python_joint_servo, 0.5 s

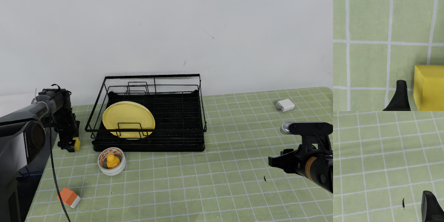R joints 27 75 -26 -72 25 93, 293 -253 173, 66 -9 -75, -9 -100 4, 21. L joints 10 143 -109 9 60 -92, 471 412 32, -1 13 -99, 100 9 0, 59. Camera 25 38 651, 68 3 -73, -2 -100 -6
right.servo_j([0.465, 1.316, -0.448, -1.257, 0.430, 1.622])
right.gripper.move(0.021)
left.servo_j([0.169, 2.503, -1.908, 0.163, 1.050, -1.612])
left.gripper.move(0.059)

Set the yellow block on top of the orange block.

left.servo_j([0.169, 2.509, -1.885, 0.174, 1.018, -1.615])
left.gripper.move(0.060)
